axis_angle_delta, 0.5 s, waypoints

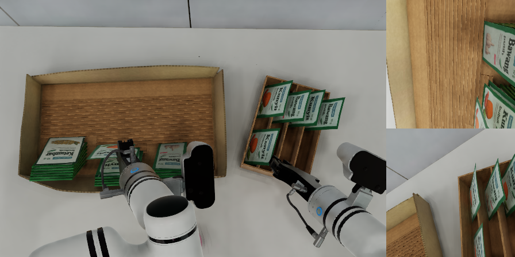R 403 -140 106, 51 32 -80, -24 -84 -49, 22. L 415 153 118, 39 37 -84, -90 -5 -44, 1. Camera 306 -3 863, 21 3 -98, 2 -100 -3

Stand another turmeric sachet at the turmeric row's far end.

right position: 2.3 1.7 -3.3; rotation: 0.90 -0.41 -0.13 0.5; gripper: 0.8
left position: 0.4 -0.1 -3.6; rotation: -0.73 0.54 -0.41 0.1; gripper: 1.4
